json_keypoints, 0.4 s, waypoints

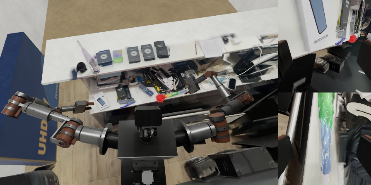R 487 -423 81, -2 48 -88, 96 27 12, 72. L 340 468 90, 32 -78 -54, 19 -50 84, 71. Camera -182 38 1325, 46 -1 -89, -3 -100 0
{"right": {"points": [489.4, -480.4, 186.0, 442.8, -435.3, 75.1, 530.5, -410.8, 86.2]}, "left": {"points": [301.9, 561.5, 154.7, 348.7, 444.7, 128.7, 330.9, 490.6, 51.6]}}

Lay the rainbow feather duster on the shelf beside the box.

{"right": {"points": [490.9, -474.5, 172.0, 456.6, -425.2, 63.1, 518.8, -407.9, 70.8]}, "left": {"points": [301.9, 561.4, 154.7, 348.7, 444.6, 128.9, 331.0, 490.8, 51.4]}}
